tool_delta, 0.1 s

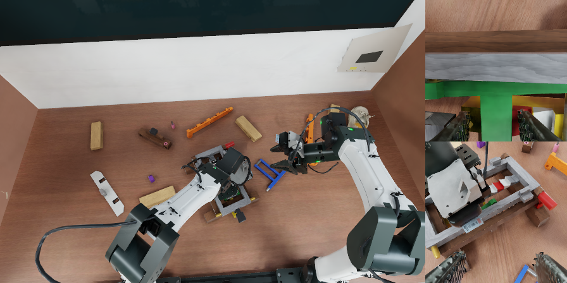R 191 652 300, -81 58 14, 17 0 99, 50. L 42 786 264, 16 95 27, 40 19 -90, 37. Camera 865, -1 88 48, 100 1 0

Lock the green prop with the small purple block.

R500500500500500500501 L502502499499501501501
